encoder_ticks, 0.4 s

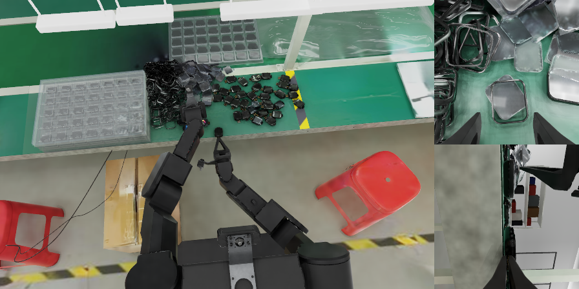R joints -19 1 44 -67 75 -10 35, 532 6 3, 100 8 0, 0 -1 100, 2. L joints 52 -3 -43 50 33 34 -54, 673 105 40, 60 5 -80, 9 -100 1, 43. Camera 36 41 1165, 38 -2 -92, -9 -100 -2
1828,2065,2547,1288,2900,1933,2446,2,2641,2017,1564,2613,2426,2436,1428,43

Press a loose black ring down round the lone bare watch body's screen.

1828,2065,2547,1288,2900,1933,2446,0,2637,2007,1562,2619,2422,2437,1430,44
